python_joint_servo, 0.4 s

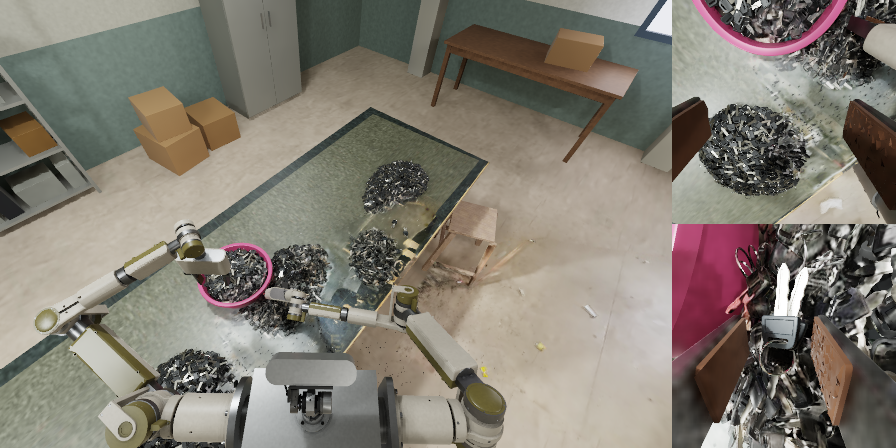R joints -30 108 -59 -140 -55 -93, 508 208 68, 38 42 -83, 6 -90 -43, 38. L joints -23 36 -109 -108 104 -57, 415 374 372, 1 2 -100, -1 -100 -2, 84. Camera -97 -32 1324, 63 -1 -78, 1 -100 2
right.servo_j([-0.525, 1.881, -1.026, -2.437, -0.956, -1.617])
right.gripper.move(0.038)
left.servo_j([-0.408, 0.626, -1.911, -1.891, 1.811, -0.993])
left.gripper.move(0.084)

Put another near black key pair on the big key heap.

right.servo_j([-0.420, 1.823, -1.192, -2.346, -1.096, -1.499])
right.gripper.move(0.044)
